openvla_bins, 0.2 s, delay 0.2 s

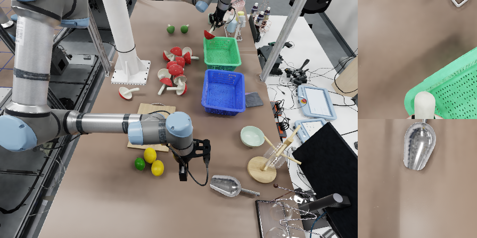R 27 205 803, 8 62 78, -7 78 -62, 88. L 265 -704 1486, -22 43 87, 78 62 -11, 19. Camera 1011, 1 -58 -82

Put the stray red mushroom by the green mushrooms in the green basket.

128 128 128 128 128 128 255 133 134 130 128 131 131 0
